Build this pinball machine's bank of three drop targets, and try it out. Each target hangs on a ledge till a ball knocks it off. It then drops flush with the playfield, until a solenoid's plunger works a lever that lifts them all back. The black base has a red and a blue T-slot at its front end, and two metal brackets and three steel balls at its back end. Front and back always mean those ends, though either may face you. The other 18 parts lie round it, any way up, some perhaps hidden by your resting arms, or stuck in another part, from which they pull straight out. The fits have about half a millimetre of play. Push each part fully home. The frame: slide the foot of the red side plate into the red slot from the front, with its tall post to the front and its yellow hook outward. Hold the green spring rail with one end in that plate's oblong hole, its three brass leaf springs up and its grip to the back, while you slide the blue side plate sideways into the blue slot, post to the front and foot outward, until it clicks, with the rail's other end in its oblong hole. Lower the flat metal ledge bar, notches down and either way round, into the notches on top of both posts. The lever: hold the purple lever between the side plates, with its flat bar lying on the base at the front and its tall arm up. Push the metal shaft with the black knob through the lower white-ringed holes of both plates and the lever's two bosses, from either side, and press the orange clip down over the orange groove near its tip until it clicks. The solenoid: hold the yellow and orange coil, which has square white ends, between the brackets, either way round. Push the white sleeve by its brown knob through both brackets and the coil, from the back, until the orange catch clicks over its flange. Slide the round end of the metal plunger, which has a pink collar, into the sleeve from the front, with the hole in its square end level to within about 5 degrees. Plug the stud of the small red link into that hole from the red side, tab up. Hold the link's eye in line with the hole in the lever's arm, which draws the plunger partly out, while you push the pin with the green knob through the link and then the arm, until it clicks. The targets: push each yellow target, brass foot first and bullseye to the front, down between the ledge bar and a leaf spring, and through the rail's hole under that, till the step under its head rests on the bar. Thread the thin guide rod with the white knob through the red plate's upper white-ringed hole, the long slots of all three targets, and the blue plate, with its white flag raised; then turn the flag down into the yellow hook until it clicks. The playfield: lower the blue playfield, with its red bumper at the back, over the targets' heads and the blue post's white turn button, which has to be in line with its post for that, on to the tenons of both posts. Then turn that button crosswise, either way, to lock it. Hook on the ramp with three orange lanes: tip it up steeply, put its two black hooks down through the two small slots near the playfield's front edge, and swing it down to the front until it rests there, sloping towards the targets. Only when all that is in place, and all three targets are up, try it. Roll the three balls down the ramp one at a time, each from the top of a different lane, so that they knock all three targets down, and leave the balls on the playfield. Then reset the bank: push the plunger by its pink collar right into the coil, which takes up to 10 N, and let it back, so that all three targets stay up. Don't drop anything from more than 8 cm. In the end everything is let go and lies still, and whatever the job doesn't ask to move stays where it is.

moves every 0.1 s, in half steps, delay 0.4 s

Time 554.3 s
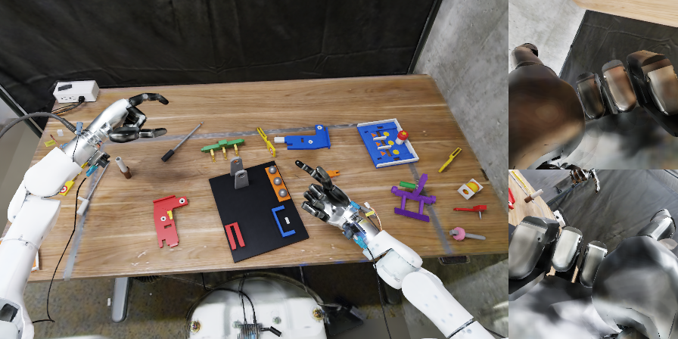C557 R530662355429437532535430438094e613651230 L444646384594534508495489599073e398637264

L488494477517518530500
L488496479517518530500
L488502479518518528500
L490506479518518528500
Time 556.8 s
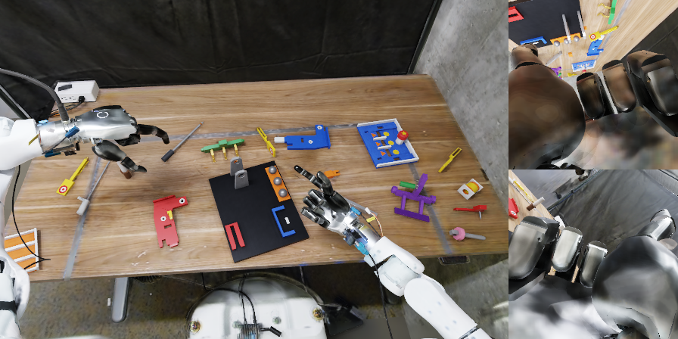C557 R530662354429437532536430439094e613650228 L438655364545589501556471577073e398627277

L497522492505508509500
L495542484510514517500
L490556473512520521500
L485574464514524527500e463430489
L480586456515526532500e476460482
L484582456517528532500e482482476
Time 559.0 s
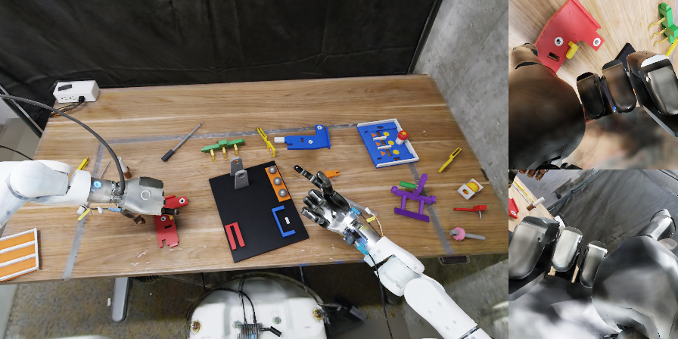C557 R530662354429437532536430439094e613650228 L433701347491595528595500532073e386615262

L504514502
L500514504
L500512504
L502506500
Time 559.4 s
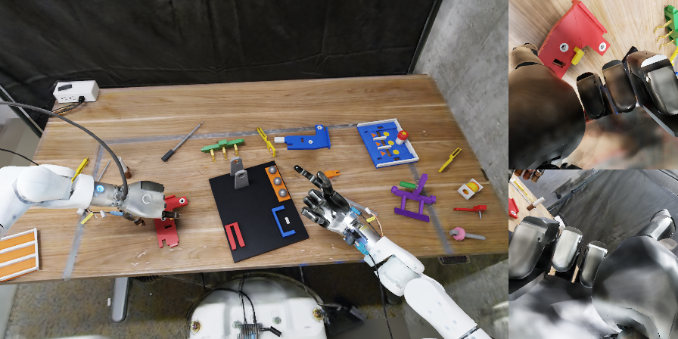C557 R530662354429437532536430439094e613650228 L433705347490595529595501531073e387618262

hold
hold
hold
L504516504502500500500
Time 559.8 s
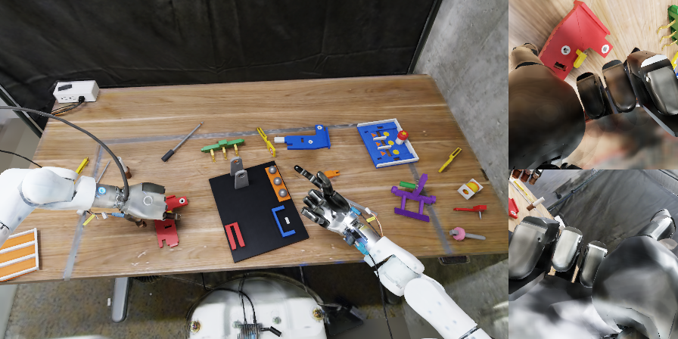C557 R530662354429437532536430439094e613650228 L432707348490595529595500532073e387619262

L505528509
L508528501
L504522502
L499520506502500500500
L500518504
L502516502
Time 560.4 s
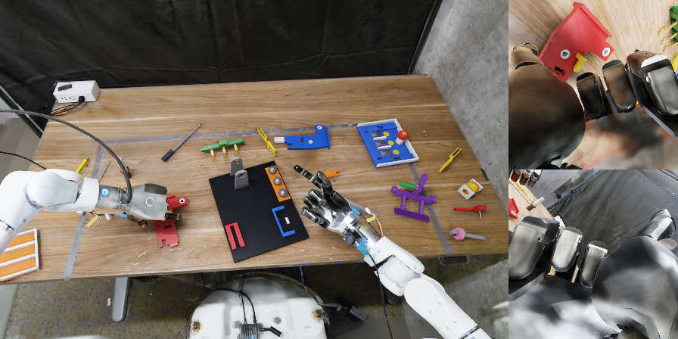C557 R530662354429437532536430439094e613650228 L433711349490595530595500531073e388621263

L500516502
L500514502
L502508502500500500489
L504504498500500500489
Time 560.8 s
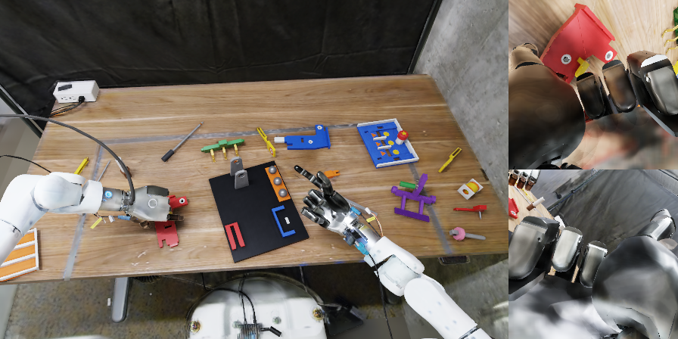C557 R530662354429437532536430439094e613650228 L433714350490595531595500531073e389623263

L504502496500500500486
L505502494500500500490
L502502496500500500460
L500500498500500500460
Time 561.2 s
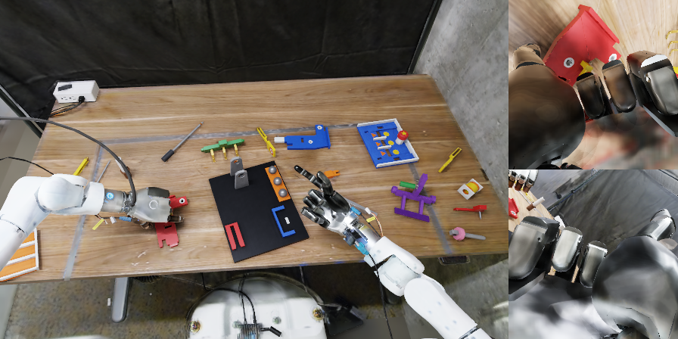C557 R530662354429437532536430439094e613650228 L433716350489595531595500532063e390623264

L500500498500500500460
L500502498500500500460
L498502500
hold
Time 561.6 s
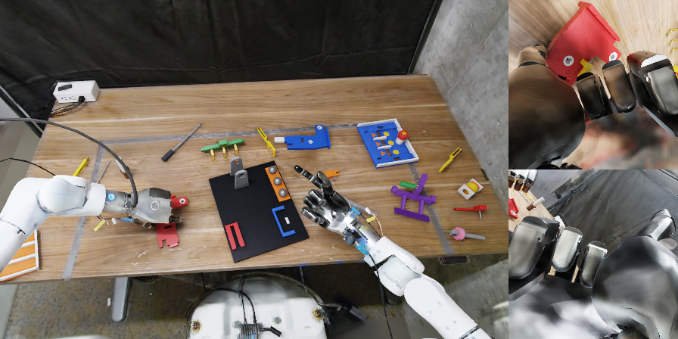C557 R530662354429437532536430439094e613650228 L434716350490595531595500531053e389623263

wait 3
L502474500
L504448498
L516438497497494490490
L525444494494484479490
L530456485490480475490
L528464478486480473490
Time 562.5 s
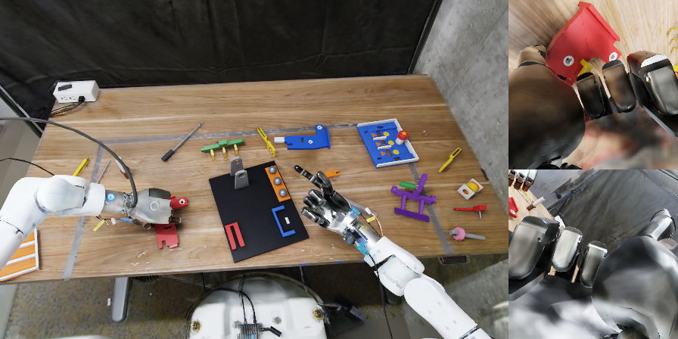C557 R530662354429437532536430439094e613650228 L434712348490595530595500532053e389622262

L530466477486480473490
L526470478486480475490
L528472478488480475490e497508468
L532472479488480475490e499512464
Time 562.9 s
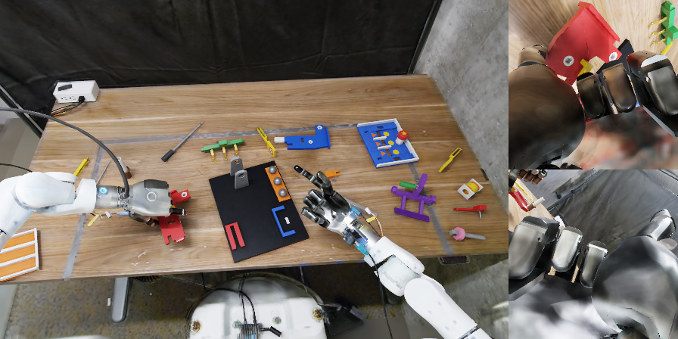C557 R530662354429437532536430439094e613650228 L442701345507597521587484546053e387620258

L534472477486480473490
L534472477486480473490
L530478475486480473490
L533482473486480473490
